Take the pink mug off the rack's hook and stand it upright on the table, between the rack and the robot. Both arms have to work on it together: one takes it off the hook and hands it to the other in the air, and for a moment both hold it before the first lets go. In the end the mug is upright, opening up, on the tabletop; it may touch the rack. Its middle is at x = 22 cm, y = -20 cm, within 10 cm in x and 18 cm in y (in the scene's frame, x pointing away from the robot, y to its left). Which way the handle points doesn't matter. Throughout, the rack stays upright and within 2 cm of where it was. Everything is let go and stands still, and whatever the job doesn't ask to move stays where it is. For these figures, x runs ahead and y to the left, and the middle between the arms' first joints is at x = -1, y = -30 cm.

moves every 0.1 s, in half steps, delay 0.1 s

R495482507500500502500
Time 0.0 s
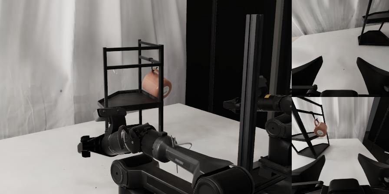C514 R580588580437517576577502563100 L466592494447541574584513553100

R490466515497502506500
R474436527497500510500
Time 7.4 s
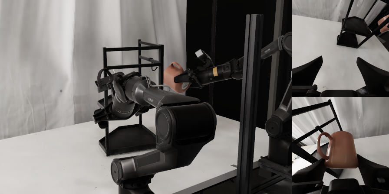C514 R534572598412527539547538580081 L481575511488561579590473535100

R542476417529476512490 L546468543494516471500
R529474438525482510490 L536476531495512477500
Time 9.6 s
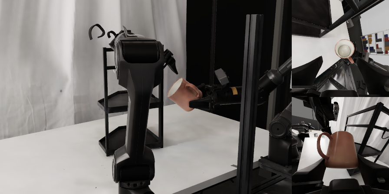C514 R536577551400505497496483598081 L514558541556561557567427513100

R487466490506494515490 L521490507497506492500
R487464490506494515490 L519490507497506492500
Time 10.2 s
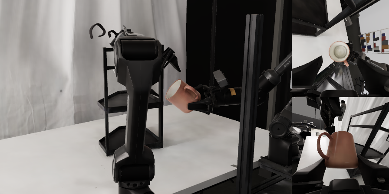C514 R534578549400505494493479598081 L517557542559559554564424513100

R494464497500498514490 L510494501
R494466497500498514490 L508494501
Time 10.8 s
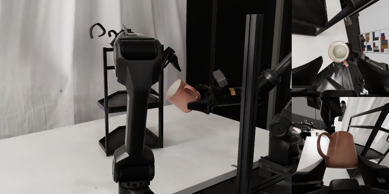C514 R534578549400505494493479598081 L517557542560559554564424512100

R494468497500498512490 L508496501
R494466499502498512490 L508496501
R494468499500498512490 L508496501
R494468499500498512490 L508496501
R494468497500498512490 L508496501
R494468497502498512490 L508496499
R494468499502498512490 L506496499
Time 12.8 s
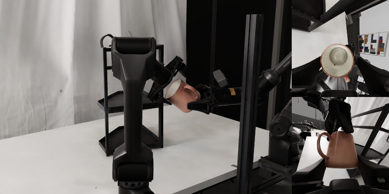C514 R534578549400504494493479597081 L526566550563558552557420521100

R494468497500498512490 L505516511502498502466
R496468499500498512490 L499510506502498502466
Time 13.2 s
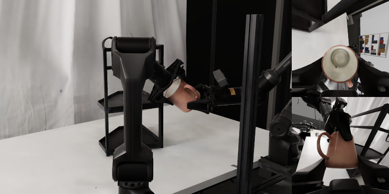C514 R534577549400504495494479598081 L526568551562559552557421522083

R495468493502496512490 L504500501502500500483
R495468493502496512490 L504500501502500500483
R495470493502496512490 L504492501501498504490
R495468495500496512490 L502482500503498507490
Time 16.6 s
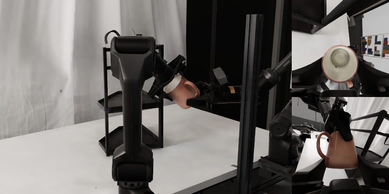C514 R533574549400500494494479597081 L526565551557563553562425523083

R499492496 L502496498
R499492496
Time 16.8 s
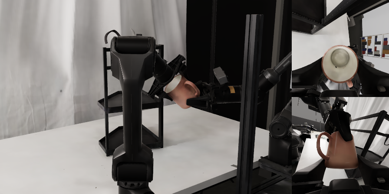C514 R533574549400500494494478597081 L526564551557562554562424522083

R499492496
R499492496
R499492496
R499492496
R499494496
R501494496
R501494496
R499494496
R499494496
R500506498500500502519 L502492500
R500516498500500500519 L502486500
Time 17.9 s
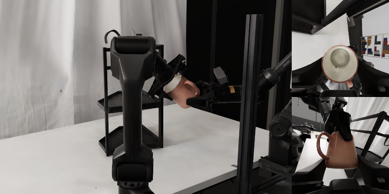C514 R533574549400500493494478597084 L526564551557562554562425522083

R518516505500500500513 L488488496497502504490
R536516513500502500500 L466496495495496509490
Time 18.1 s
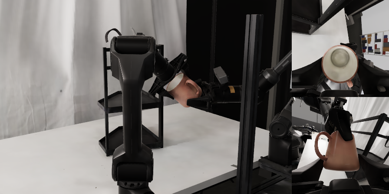C514 R533573549400498492493477597098 L528563550559562552563425518083

R557512526500510498500 L443514488495498520490
R570506532500514498500 L426528481496500528490
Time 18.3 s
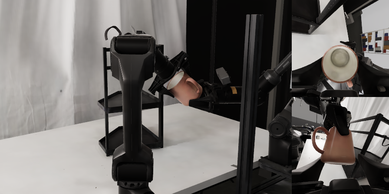C514 R536574550400497493494477597099 L527561549559563551565426516083

R558500547500522498500 L415548470493504535490
R543492553500526498500 L415564461490506539490
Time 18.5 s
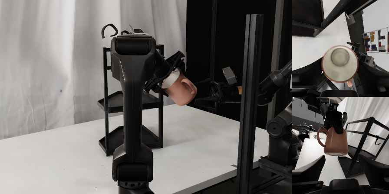C514 R541573554400497498498475597099 L523561547555566551571431513083

R527496540500520498500 L431558472491502531490
R520494541500522498500 L435562472491502531490
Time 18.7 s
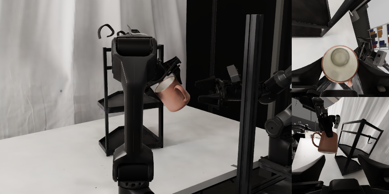C514 R545572557400497504504474597099 L518565544550572547579439510083

R520488543502524500500 L433568472493502533490
R516488541502522500500 L439562475492498527490
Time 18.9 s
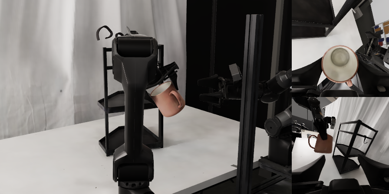C514 R546571560400496508509474596099 L514568542546576545584446506083

R516490543502522498500 L441570477494500529490
R518488545502522498500 L438576479495500534490
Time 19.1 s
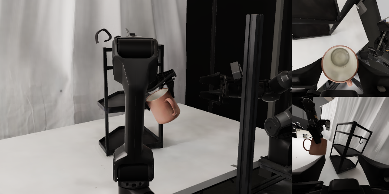C514 R547569562401495513514472595099 L511573539541580543588453503083

R516492541502520498500 L446566484496498530490
R517492537502520498500 L447572488497498532490
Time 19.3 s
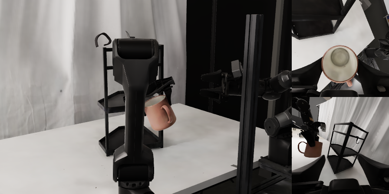C514 R549568565402495518519471594099 L508578536536584541592461500083

R519490537502520498500 L449578489499500534490
R516492533500518498500 L455570491498498530490
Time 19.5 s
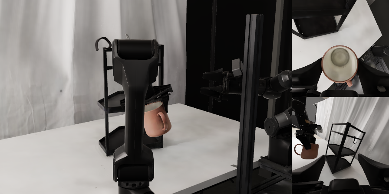C514 R550566567403495522522470593099 L506582535530587540595468498083

R516492533500520498500 L459576492498500530490
R517492535502520500500 L462582495499502534490
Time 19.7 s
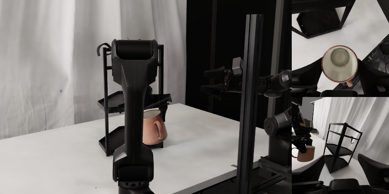C514 R551565569403494525526470592099 L504587533524589538597476495083

R519492537502520500500 L466586499499502534490
R519492535502520500500 L469584502499500532490
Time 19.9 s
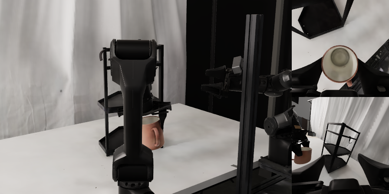C514 R552565571405494529530469590099 L503593532518591538598485490083

R513494522500514500500 L475558504499494520490
R511496520500512500500 L479548505500492512490
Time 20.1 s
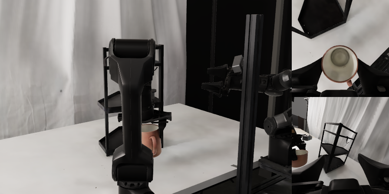C514 R553563573406493533533468589099 L502598532511592537599493487083

R513498522498512498500 L481546505501492508490
R511498520500512498500 L481542505501490506490
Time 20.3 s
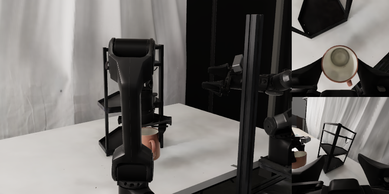C514 R554563574406493534534468588099 L502601532509592537599496486083

R508500515500510500500 L483542504499490504490
R508500515500508500500 L483538504499490504490
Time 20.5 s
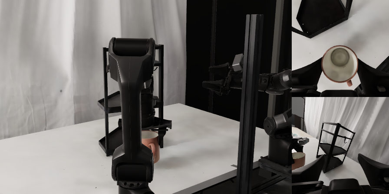C514 R554563574407494536536467588099 L501603532508592537599497486083

R508500515498508500500 L485538504500490502490
R506500513500508500500 L486536502500490502490
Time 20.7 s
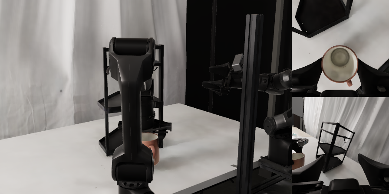C514 R554563575407494537536467587099 L501605532507593537599498486083

R505500511500506500500 L486528502500490502490
R505502511500506500500 L486528502500490502490
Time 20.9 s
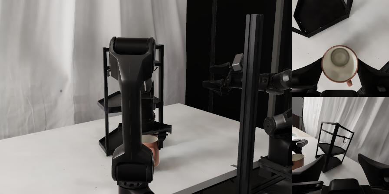C514 R555562575407494537537467587099 L501607532507593537599498486083

R505500511500506500500 L484530502500490500490
R505500511 L484534502500490500490
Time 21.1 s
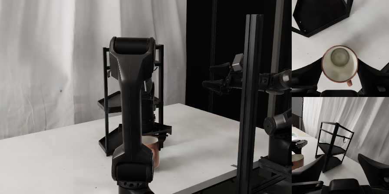C514 R555562575407494537537467587099 L501608532507592537599498486083

R505502511500506500500 L484530500500492502490
R505502511498506500500 L488524500500492500490
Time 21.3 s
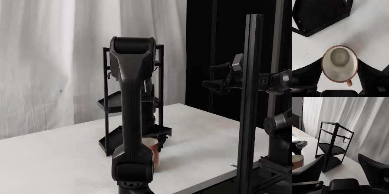C514 R555562575407494537537467587099 L501609532507592538599498486083

R505502511498506500500 L486518500500490500490
R505502511498506502500 L486516500498490500490
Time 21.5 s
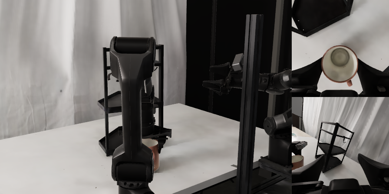C514 R555562575407494537537467587099 L501610532507592538599499486083

R505502511 L486516500498490500490
R505502511 L486516500498492502490
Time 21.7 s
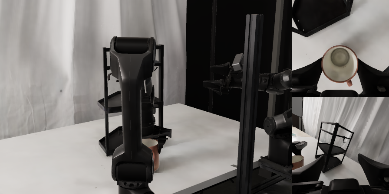C514 R555562575407494537537467587099 L501610532507592538599499486083

R505502511 L486516500498490500490
R505502511 L486516500498490500490
R505502511 L486514500498490500490
R505502511 L486514500500490500490
R505502511 L486514500500490500490
R503504508 L486514500498490500490
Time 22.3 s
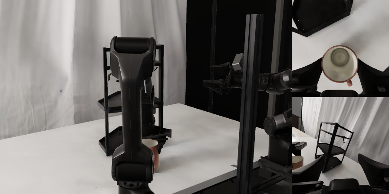C514 R555562576408493538538468587099 L501610532507592538599499486083

R501504504 L486514500498492500490
R501504504 L486514500500492500490
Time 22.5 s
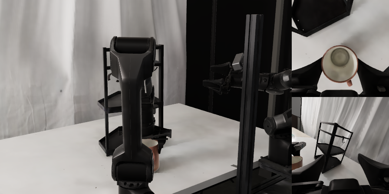C514 R555562576408493539539468586099 L501610532507592538599499486083

R502506502 L486514500500490500490
R502504502 L486514500498490500490
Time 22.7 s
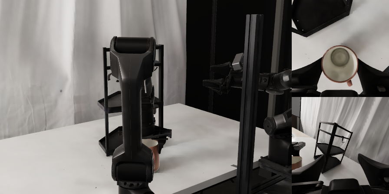C514 R555562576408493539539468586099 L502610532507592538599499485083

R500504500 L486514500498490500490
R500504500 L486514500500490500490
R500504500 L486514500500490500490
R500504500 L486514500498490500490
R500504500 L486514500498490500490
R500504500 L486514500500490500490
R500504500 L492508499500494500517
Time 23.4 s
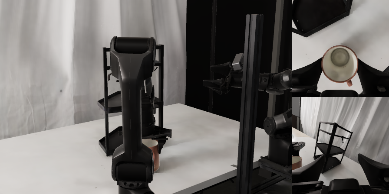C514 R555562576408493540540468586099 L502610532507592538599499485083

R498504498 L498502500500498500517
R498504498 L494488497500498500512
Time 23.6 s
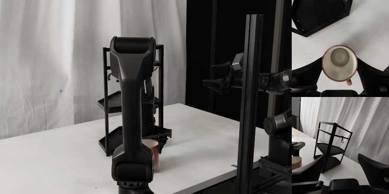C514 R555562577408493540540468586099 L502610533507592538599499485092

R498504500 L491476491
R500504500 L489460480494492499500
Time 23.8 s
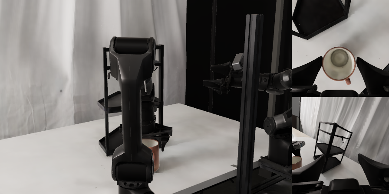C514 R555562577408493540540468586099 L502607533508591540598499483099

R500506500 L486448474492490501500
R500504500 L484450473492490501500
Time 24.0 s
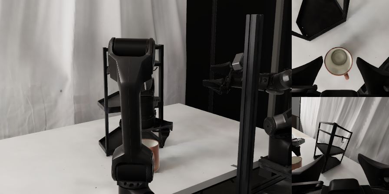C514 R555562577408493540540468586099 L503602533509591541598499482099

R500504500 L481456475492490501500
R500504500 L481474481492490501500
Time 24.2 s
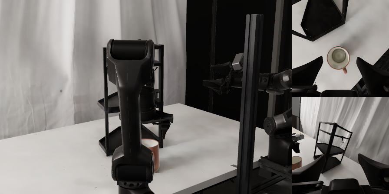C514 R555562577408493540540468586099 L503595531509591541598498481099

R498504498 L482488485492488501500
R498504498 L481504489492488501500
